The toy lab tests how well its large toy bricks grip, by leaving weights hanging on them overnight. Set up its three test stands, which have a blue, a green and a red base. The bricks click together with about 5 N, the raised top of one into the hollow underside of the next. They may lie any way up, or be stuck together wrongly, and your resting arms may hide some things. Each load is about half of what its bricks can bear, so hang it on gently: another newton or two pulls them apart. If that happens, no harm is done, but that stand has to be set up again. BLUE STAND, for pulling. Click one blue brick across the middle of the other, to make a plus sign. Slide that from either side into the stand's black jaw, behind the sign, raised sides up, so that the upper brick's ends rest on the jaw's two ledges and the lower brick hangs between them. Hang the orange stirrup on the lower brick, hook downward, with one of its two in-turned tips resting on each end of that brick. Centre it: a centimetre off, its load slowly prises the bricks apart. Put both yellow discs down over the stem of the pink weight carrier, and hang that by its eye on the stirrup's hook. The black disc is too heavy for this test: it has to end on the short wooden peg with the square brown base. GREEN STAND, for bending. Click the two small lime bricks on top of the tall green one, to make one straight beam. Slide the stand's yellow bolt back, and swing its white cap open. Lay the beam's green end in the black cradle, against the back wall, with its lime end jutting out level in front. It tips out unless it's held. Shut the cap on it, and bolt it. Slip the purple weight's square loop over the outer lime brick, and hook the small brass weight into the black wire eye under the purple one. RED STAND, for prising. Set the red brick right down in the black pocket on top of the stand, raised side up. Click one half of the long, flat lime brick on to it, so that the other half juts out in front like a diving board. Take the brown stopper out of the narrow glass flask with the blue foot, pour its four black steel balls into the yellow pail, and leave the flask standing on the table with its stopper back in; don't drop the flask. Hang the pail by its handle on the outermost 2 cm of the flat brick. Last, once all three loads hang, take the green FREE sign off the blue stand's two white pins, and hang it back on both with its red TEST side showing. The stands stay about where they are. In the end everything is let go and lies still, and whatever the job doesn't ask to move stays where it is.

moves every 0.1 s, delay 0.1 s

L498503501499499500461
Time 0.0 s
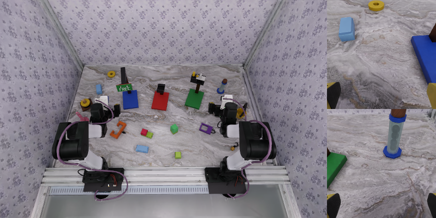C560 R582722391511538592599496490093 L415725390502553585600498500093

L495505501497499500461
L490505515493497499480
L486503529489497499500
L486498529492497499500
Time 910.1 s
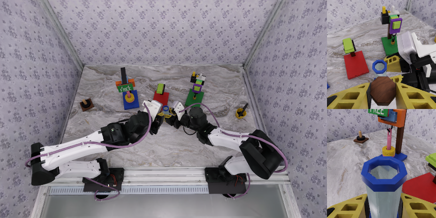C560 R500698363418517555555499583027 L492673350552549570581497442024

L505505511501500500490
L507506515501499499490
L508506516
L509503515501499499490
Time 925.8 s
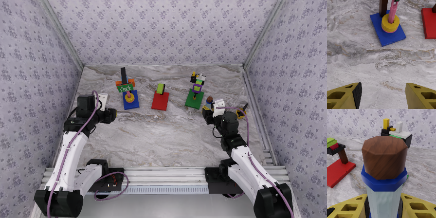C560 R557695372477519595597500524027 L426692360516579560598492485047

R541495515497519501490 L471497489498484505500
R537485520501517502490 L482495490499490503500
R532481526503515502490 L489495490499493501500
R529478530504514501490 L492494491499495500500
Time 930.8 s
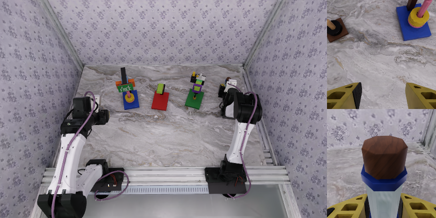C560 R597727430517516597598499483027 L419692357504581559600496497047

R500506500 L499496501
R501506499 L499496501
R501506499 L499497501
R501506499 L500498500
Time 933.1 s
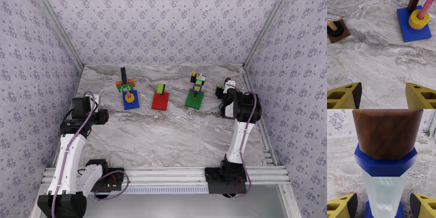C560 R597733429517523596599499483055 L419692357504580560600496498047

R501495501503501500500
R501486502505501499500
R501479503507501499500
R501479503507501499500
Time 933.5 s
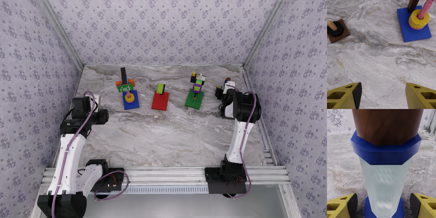C560 R597734429517524596599499483055 L419692357504580560600496498047

R501479503507501499500
R501480499506501499500
R500481494505501499500
R498473482505501499500
R496464472505501499500
R496460470505501500500
R496464472503501500500
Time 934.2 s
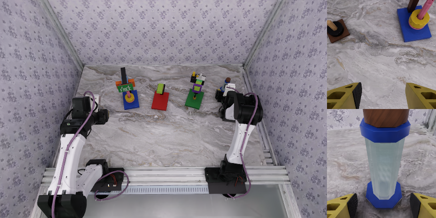C560 R596730421517525595599499483055 L419692357504580560600496498047

R497475477501501501530
R497484479499502502530
R502488486500504503515
R506490490501507503500
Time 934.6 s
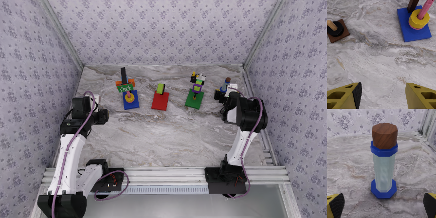C560 R595725416517526595599499483085 L419692357504580560600496498047

R504489490501508506500
R502487487499509508500
R499476490500509511500
R499467495501510513500
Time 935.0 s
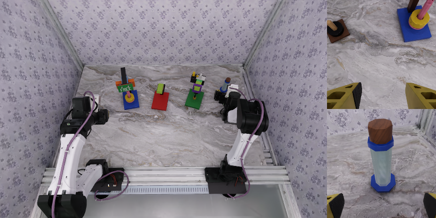C560 R595724414519529594598504479085 L419692357504580560600496498047

R498472491499512514500
R497478487496513515500
R497482481494514516500
R498483477493514516500
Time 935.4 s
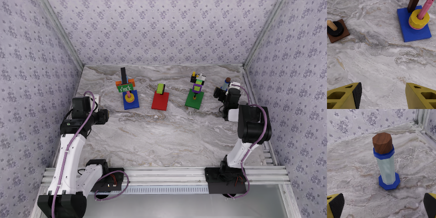C560 R591718410521537590594516471085 L419692357504580560600496498047

R499484474493515516500
R498485471492516515500
R498486467492517515500
R498486464492518514500
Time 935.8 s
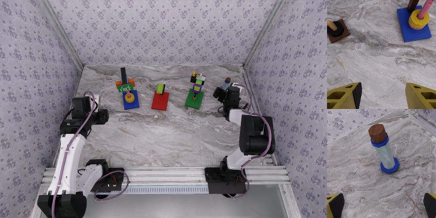C560 R588714402524549584587527459085 L419692357504580560600496498047

R501486460492518513500
R502487459492518512500
R503488456492519510500
R503489454492519509500
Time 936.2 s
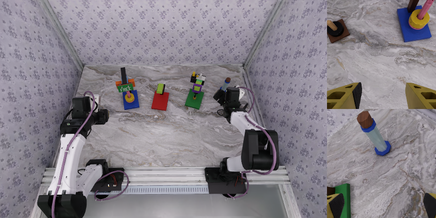C560 R586712392527559576579532447085 L419692357504580560600496498047

R504490451492519508500
R506489450492519508500
R507491464494516505500
R507492464494516504500
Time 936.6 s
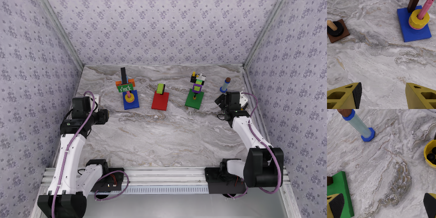C560 R585708377531568566566534433085 L419692357504580560600496498047

R507493461494516503500
R509489455493519503500
R512485454493521503500
R515486457491524502500
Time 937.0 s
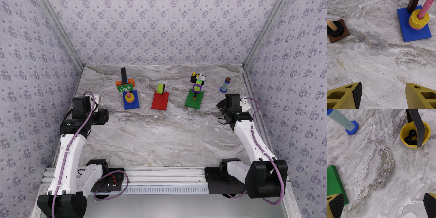C560 R585707367534575557555532423085 L419692357504580560600496498047

R517490459488526501500
R518491467489525500500
R518491474491523498500
R519492478492521497500
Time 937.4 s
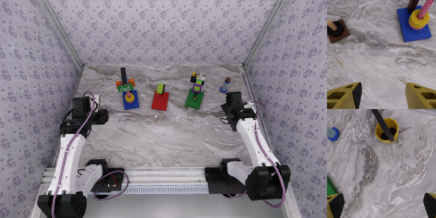C560 R587703360541581542538527411085 L419692357504580560600496498047

R519490481493520497500
R521486488492522496500
R522483494491525496500
R524485503490528495500
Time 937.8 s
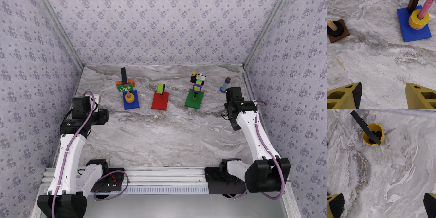C560 R590700360545584529522521405085 L419692357504580560600496498047

R525488508489529494500
R526494512489529493500
R527497514489528492500
R527501512489526491500
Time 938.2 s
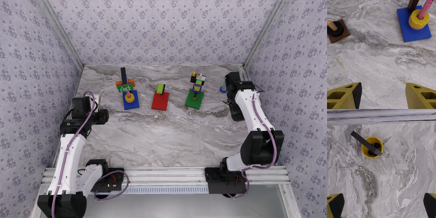C560 R594698370550586509498512401085 L419692357504580560600496498047

R526502510489524490500
R525506507489523490500
R524507505489521490500
R523511503489521490500
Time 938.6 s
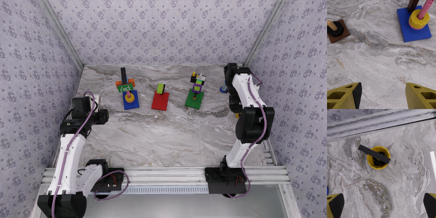C560 R599702379553584493478505403085 L419692357504580560600496498047

R522512501489519491500
R518507494490515492500
R516506491490513492500
R514504490490511492500
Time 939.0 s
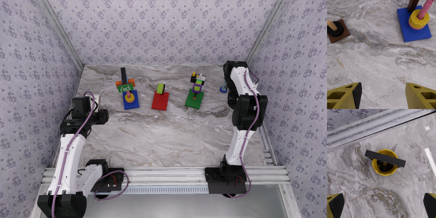C560 R602707384553583482465502406085 L419692357504580560600496498047

R513503490491509492500
R513503487490507493500
R512501485490506493500
R512495489494503493500
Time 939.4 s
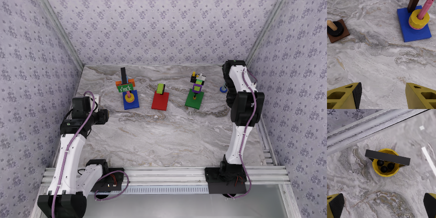C560 R602710386552582476458500409085 L419692357504580560600496498047

R512491493497501494500
R512490489497499494500
R511489486497499494500
R511489486497499494500
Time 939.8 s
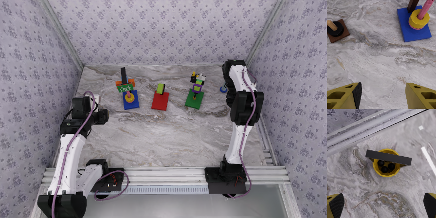C560 R602711386552582475458500409085 L419692357504580560600496498047

R511489487497499494500
R511488489498499494500
R511488489499499494500
R511487489499499494500
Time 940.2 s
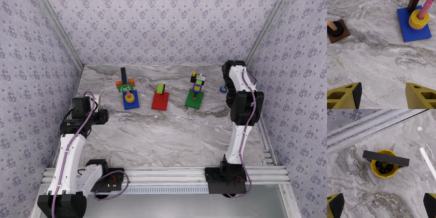C560 R602711385552581475458498409085 L419692357504580560600496498047

R511487490499499494500
R511487491499500494500
R511488491498500494500
R511488490498500494500
R511488491498500494500
R511488491498500494500
R511488491498500494500
R511488491498500494500
R511488490498500494500
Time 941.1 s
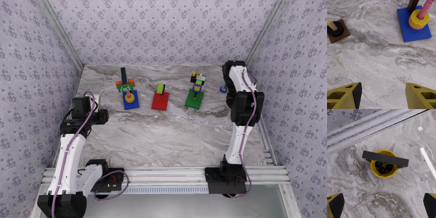C560 R603711385553581475459499409085 L419692357504580560600496498047

R510489491498500495500
R507491491498500496500
R505493491498500497500
R504494491498500498500
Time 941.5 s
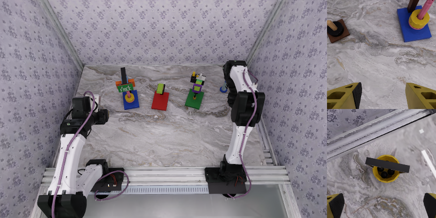C560 R604709385555580475459501409085 L419692357504580560600496498047

R503494491498500498500
R503495491497500498500
R503496491497500498500
R503496491497500498500
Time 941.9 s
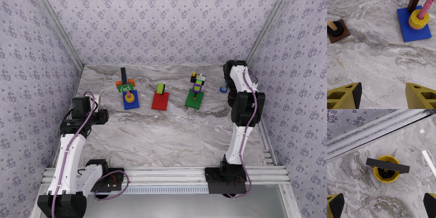C560 R604709385555580476459501409085 L419692357504580560600496498047

R503496491497500498500
R503496491497500498500
R503496491497500498500
R503496492497500498500
R502496493
R501498495
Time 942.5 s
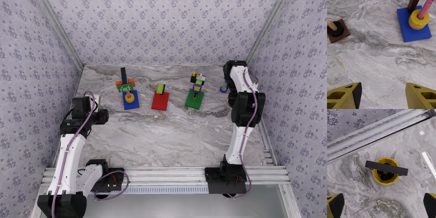C560 R605708384557579475459501409085 L419692357504580560600496498047

R501499495
R500499495
R500499496
R500499496
R500499496
R500499496
R500499496
R500499496
R500499496
R500499496
R500499497
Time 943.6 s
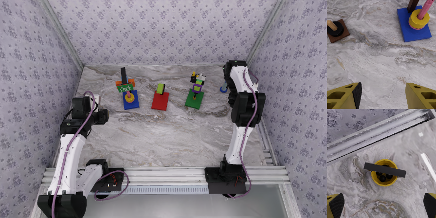C560 R605708384557578474459500409085 L419692357504580560600496498047

hold
hold
hold
R505505498500501500500
R508509497501502500500
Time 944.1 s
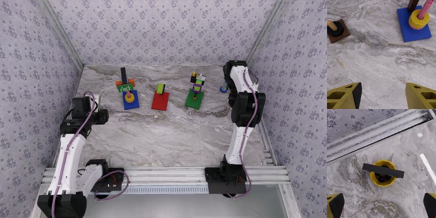C560 R605708383557578473459499409085 L419692357504580560600496498047

R510511498501503500500
R509509504503503500500
R507509509505502500500
R505511510506501500500
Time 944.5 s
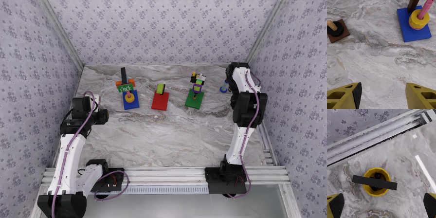C560 R608710379556577469456496410085 L419692357504580560600496498047

R505513510505501500500
R506512510506501500500
R505510511506501500500
R504508511506501500500
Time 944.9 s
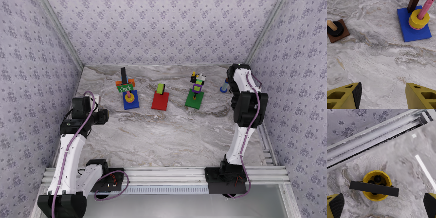C560 R610712378555577468454496411085 L419692357504580560600496498047

R502506512506500500500
R501505512505500500500
R500505511505500500500
R500504511505500500500
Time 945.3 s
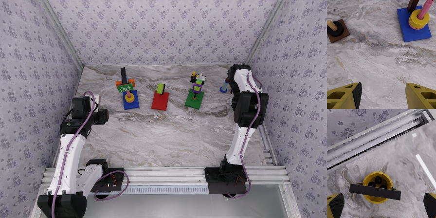C560 R610713379555577468454496411085 L419692357504580560600496498047

R500504511505500500500
R500504511505500500500
R500504511505500500500
R500504511505500500500
R500504509504500500500
R500503507
R500503505
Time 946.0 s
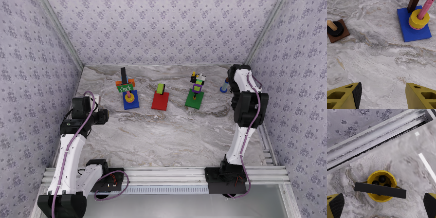C560 R611713380555578471454500411085 L419692357504580560600496498047

R499503503
R499502503
R499502502
R499502502
R499502502
R499502502
R499502502
R499502502
R499502502
R499502502
R499502502
R499502501
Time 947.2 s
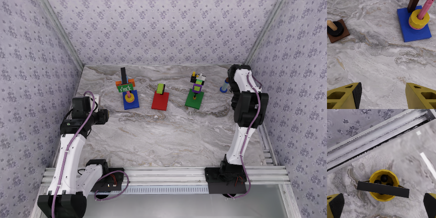C560 R611713381555578471454501411085 L419692357504580560600496498047

R499502501
R499502501
R499502501
R499502501
R499502501
R499502501
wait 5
R502506500
R504509499
R505512498
R504512495
R505512493497500501500
R505512493497500501500
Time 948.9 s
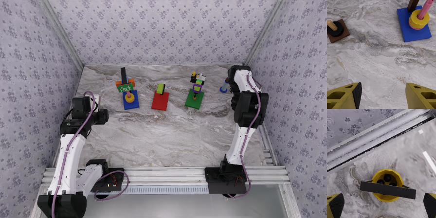C560 R611715382556579473453502412085 L419692357504580560600496498047

R506513492497500501500
R506515491497500501500
R505513492497500501500
R504509494
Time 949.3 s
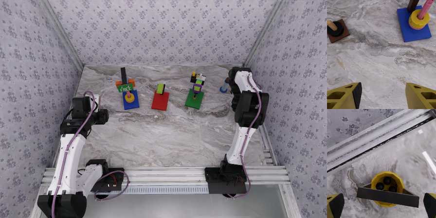C560 R613717381555579472453502412085 L419692357504580560600496498047

R502506495
R502506494497500501500
R502506493497500501500
R501506493497500501500
R502506493497500501500
R501506493497500501500
R501506493497500501500
R502506493497500501500
R502506493497500501500
R501506493497500501500
R501506493497500501500
R501506493497500501500
R501506493497500501500
R501506493497500501500
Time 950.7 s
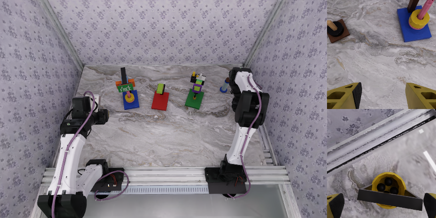C560 R613718381555579473453502412085 L419692357504580560600496498047

R501505494497500501500
R501503496
R501501498
R500501498
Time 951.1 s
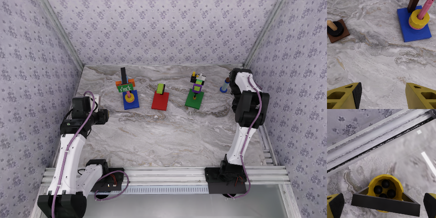C560 R613719380555579471453501412085 L419692357504580560600496498047

R500501498
R500501498
R500501498
R500501498
R500501498
R500501498
R500501499499500500467
R500501499499500500467
R500500499500500500483
R500500499500500500493
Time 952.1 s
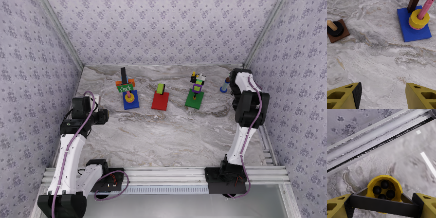C560 R613719380555579471453500412060 L419692357504580560600496498047

R500500499500500500493
R500500499500500500493
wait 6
R500494499
R500487499
R500475498
R499462498
R494455498500498500490
R488454497500495499490
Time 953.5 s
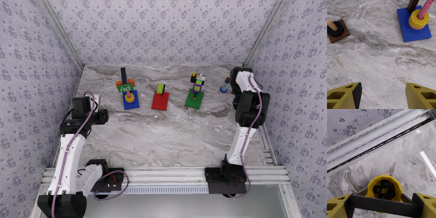C560 R613715381554579472453501412060 L419692357504580560600496498047

R484462486496494500490
R481465478495492500490
R479463479500490500490
R477464479504488500490
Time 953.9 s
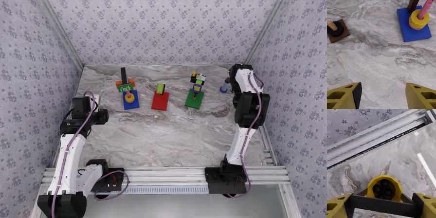C560 R609710378555579472458497409060 L419691357504580560600496498047

R474467476504487502490
R471472475504486504490
R472476477504486503490
R474479478504486503490
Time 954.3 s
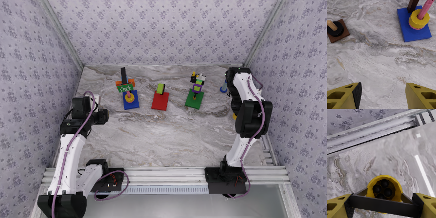C560 R601704368555581478470495405060 L419691357504580560600496498047

R473481481504483502490
R471483482505480502490
R465485489505477502490
R462486495506475502490
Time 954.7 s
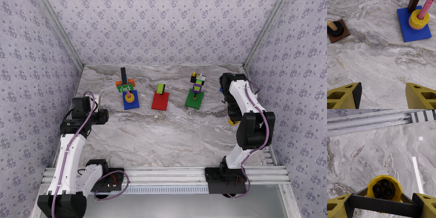C560 R592702360555582488488493401060 L419691357504580560600496498047

R460487504506474502490
R458489509505474502490
R458488517506476502490
R457489521506478502490
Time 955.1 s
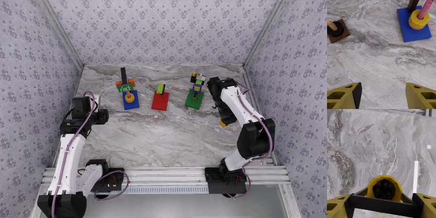C560 R579702361555583503516493402060 L419691357504580560600496498047

R462488522506481502490
R459488522506481502490
R455487522506480502490
R460487518506483502490
